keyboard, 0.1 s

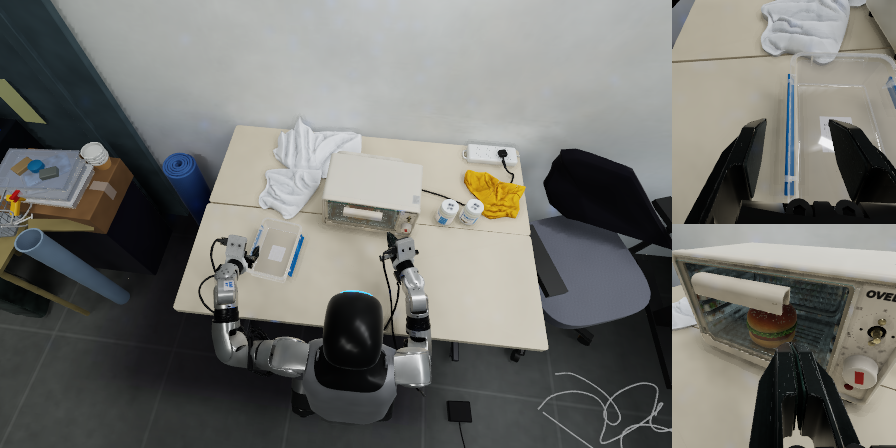R 176 997 499, -31 11 94, 95 0 32, 0. L -246 1036 479, 20 52 83, 97 -2 -23, 47. Camera 1131, 1 88 47, 100 -2 0

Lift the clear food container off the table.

L> x1
